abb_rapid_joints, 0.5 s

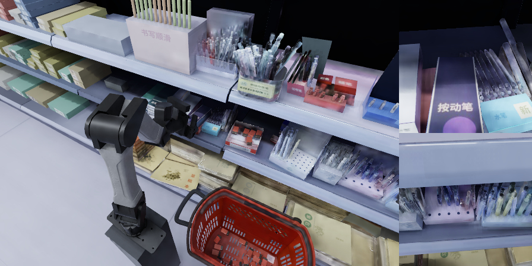R joints 0 72 72 -40 1 0, 341 -313 811, 76 -3 -65, -2 -100 2, 73. L joints 18 102 37 42 22 9, 429 383 624, 93 -9 -36, -10 -100 0, 73. Camera -102 -9 1287, 57 37 -73, 53 -85 -1
T_ROB_R: MoveAbsJ [-0.5,72.0,71.5,-39.9,1.1,-0.5], vmax, fine, tool0;
T_ROB_R: g_MoveTo 73.4;
T_ROB_L: MoveAbsJ [18.1,102.1,37.3,41.6,21.7,9.0], vmax, fine, tool0;
T_ROB_L: g_MoveTo 72.9;

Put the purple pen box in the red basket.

T_ROB_L: MoveAbsJ [17.2,102.9,39.6,41.2,19.5,7.7], vmax, fine, tool0;
T_ROB_L: g_MoveTo 64.0;
